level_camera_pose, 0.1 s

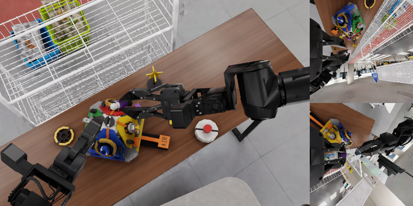R -82 795 300, -93 37 9, -16 -59 79, 21. L -139 767 240, 39 39 83, 32 -91 27, 26. Camera 1089, 0 93 36, 100 0 0
R480699325407537509484441579021 L465692310539539583532409527026

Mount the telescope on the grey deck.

R480699325407537509484441579006
